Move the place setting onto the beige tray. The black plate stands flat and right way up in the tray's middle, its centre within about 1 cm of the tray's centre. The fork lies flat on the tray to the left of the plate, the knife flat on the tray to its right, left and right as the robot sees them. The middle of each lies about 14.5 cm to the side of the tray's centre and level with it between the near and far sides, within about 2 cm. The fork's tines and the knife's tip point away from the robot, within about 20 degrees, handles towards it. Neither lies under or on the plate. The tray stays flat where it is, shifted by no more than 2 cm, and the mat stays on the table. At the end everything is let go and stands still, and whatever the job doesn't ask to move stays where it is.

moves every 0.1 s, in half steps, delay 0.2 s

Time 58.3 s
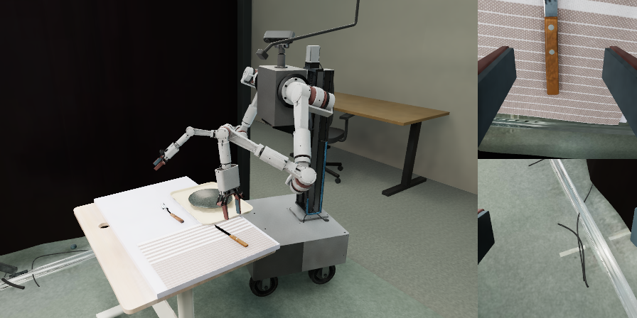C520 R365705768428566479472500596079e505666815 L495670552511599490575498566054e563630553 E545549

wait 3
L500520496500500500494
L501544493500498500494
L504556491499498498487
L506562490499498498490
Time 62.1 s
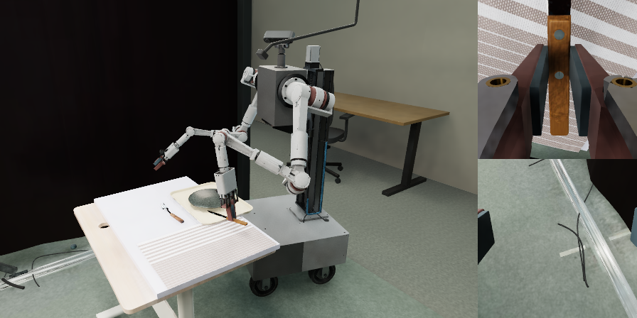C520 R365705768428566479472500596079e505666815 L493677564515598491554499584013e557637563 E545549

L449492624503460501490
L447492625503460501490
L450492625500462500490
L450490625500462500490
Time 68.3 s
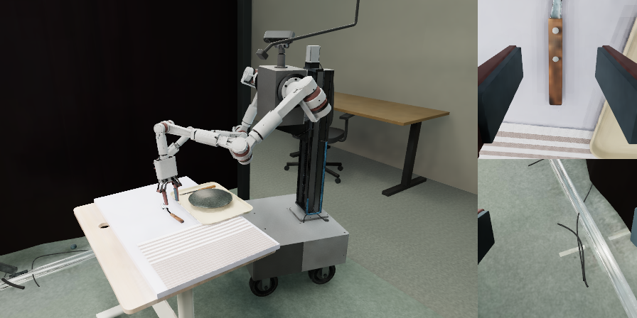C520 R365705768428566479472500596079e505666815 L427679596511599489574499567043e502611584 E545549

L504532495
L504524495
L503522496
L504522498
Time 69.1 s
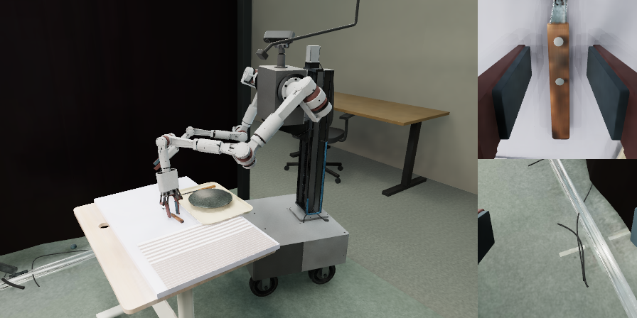C520 R365705768428566479472500596079e505666815 L429691594511599488576499565035e505615585 E545549

L500500500500500500477
L500500500500500500489
L500500500500500500489
L500500500500500500489
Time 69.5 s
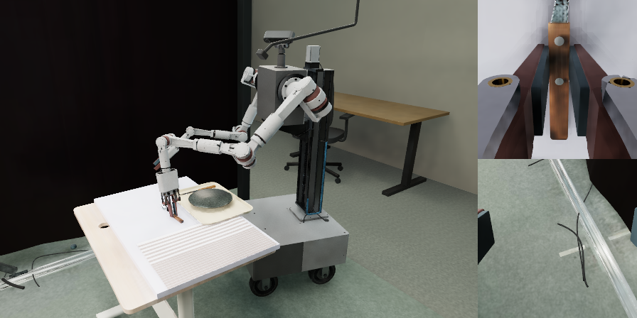C520 R365705768428566479472500596079e505666815 L429692593511599488576499565012e505615585 E545549

L500472500
L500444500
L497434499
L497434499
L497462499
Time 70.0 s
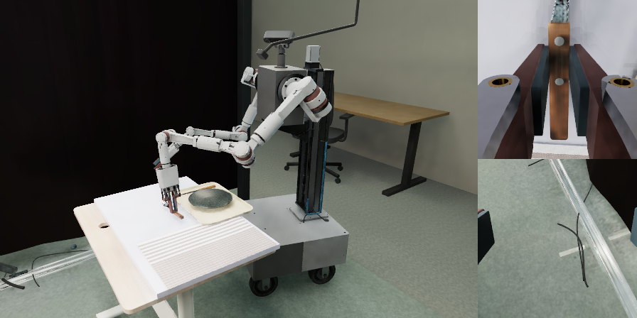C520 R365705768428566479472500596079e505666815 L429685594512599488577499564012e504613584 E545549

L497488499
hold
hold
hold
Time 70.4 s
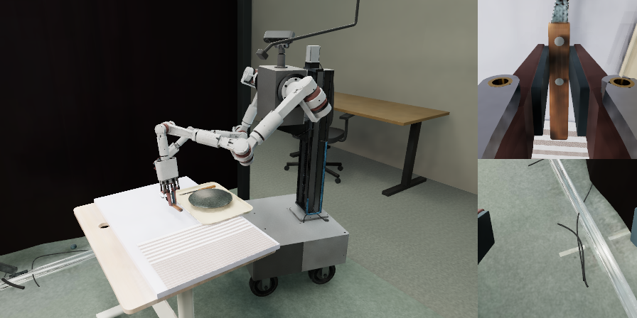C520 R365705768428566479472500596079e505666815 L429678593511599488577499564012e503611582 E545549

L527496503500480500490
L556494506500462500490
L572494506500454500490
L582494508500448500490
L584494507502448499490
L582494508502448499490
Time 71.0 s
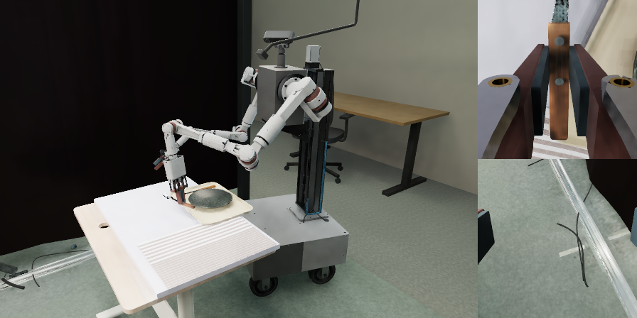C520 R365705769428566479472500596079e505666815 L441676595514599491554500584012e510617579 E545549

L582492508500448500490
L584492508500448500490
L582494508500448500490
L584494508500448500490
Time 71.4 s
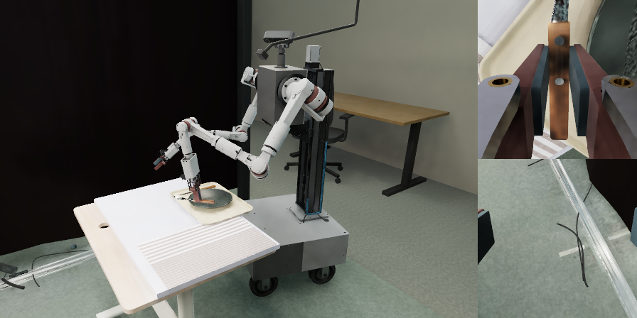C520 R365705769428566479472500596079e505666815 L459674596517599498515499599012e522628576 E545549

L583492509500448500490e557562525
L583492509503448501490e556562535
L576496509503448501490
L574502510500446500490
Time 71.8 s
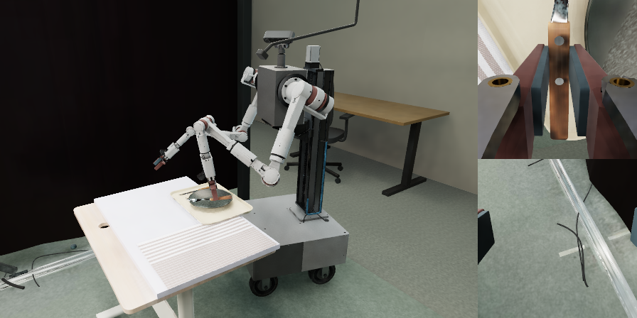C520 R365705769428566479472500596079e505666815 L477672596517598504474500597012e534640578 E545549

L560516510500460500490
L548528508502472499490
L530548504502486499490
L513564502
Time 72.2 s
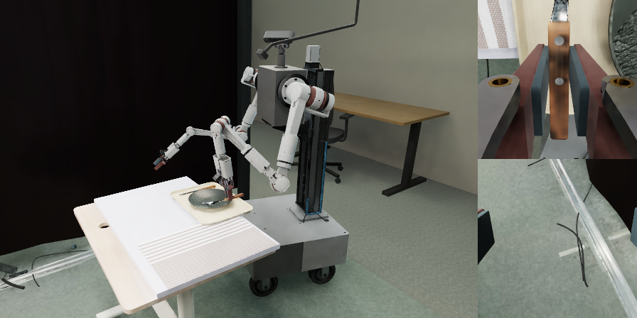C520 R365705769428566479472500596079e505666815 L491674598515598510443500582012e545650584 E545549

L509554500
L506542499e524516514
L502532499e516514516
L502528504
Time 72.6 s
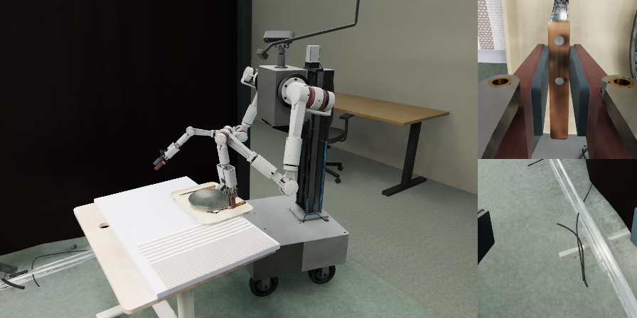C520 R365705769428566479472500596079e505666815 L494685599514598511440499580012e553654586 E545549

L501514502
hold
hold
hold
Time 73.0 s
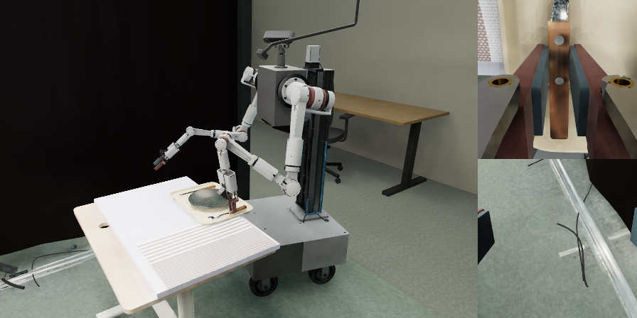C520 R365705769428566479472500596079e505666815 L494689599514598511440500580012e556656588 E545549

L500498500500500500518
L500498500500500500518
L500500500500500500515
hold
hold
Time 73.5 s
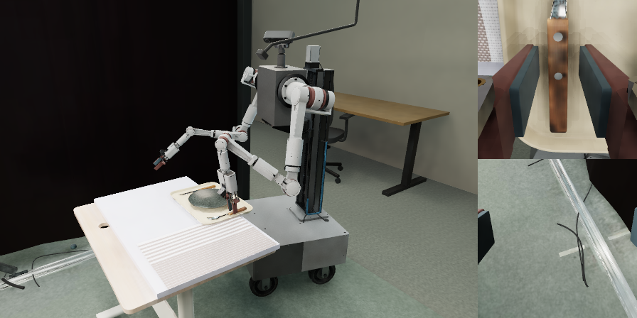C520 R365705769428566479472500596079e505666815 L494689599514598511440500580025e556656588 E545549

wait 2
L500470500
L500440500
L496414489
L496396477
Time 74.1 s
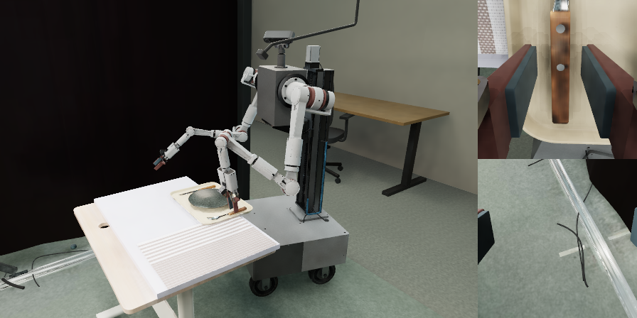C520 R365705768428566479472500596079e505666815 L495687599515598511440500580028e555655588 E545549

L498414442499500503515
L500438413499498503515e477466462
L506456415498498501517e489470463
L501470431501498502510
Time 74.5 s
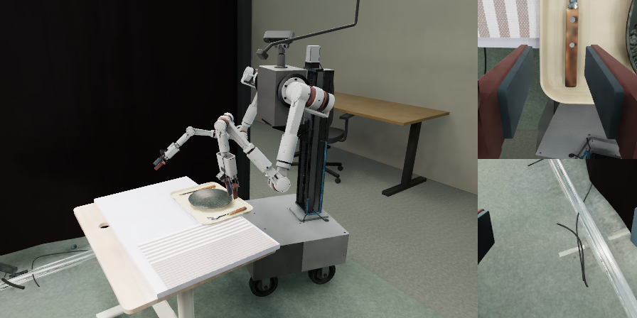C520 R365705769428566479472500596079e505666815 L494667591514598511441499581036e544649584 E545549

L501486461500498500506
L500494488
hold
hold
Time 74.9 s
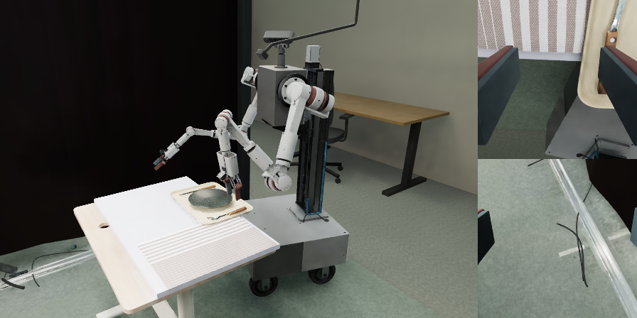C520 R365705769428566479472500596079e505666815 L495662578514598511440500580049e543645578 E545549

hold
hold
hold
hold
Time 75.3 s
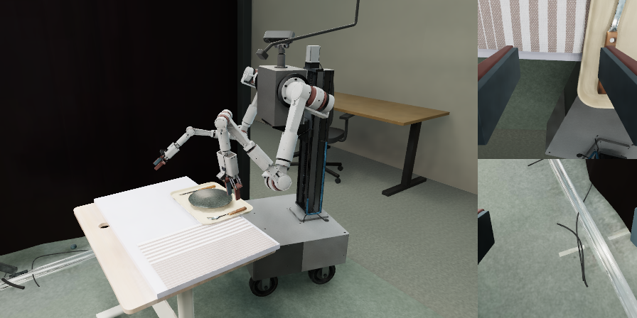C520 R365705769428566479472500596079e505666815 L495662578514598511440500580049e543645578 E545549

hold
hold
hold
hold
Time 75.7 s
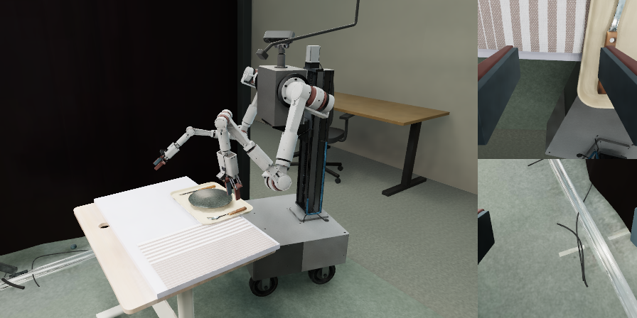C520 R365705769428566479472500596079e505666815 L495662578514598511440500580049e543645578 E545549

hold
hold
hold
hold
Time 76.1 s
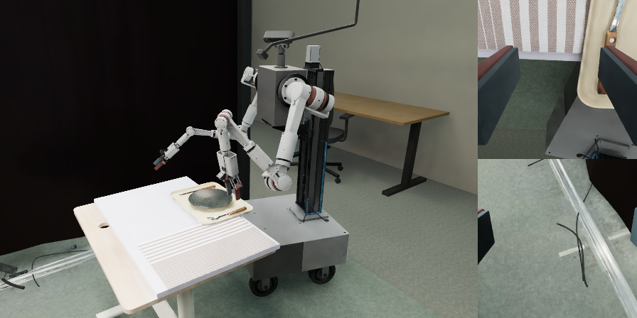C520 R365705769428566479472500596079e505666815 L495662578514598511440500580049e543645578 E545549

done
